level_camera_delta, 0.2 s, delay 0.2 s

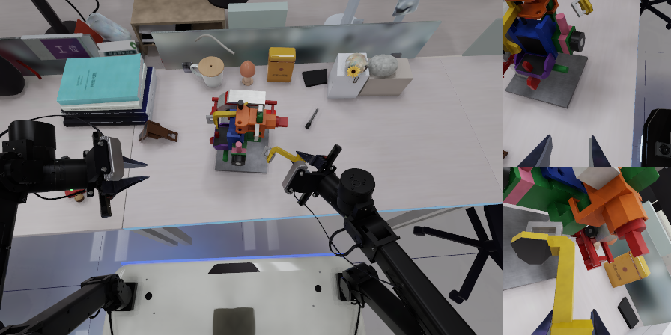R 123 592 277, -53 32 78, 41 -71 57, 24. L -224 513 206, 78 56 28, 24 15 -96, 26. Camera 793, 1 92 39, 100 -1 0

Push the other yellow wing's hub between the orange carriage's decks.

R462485471522471485476 L500500500500500500501
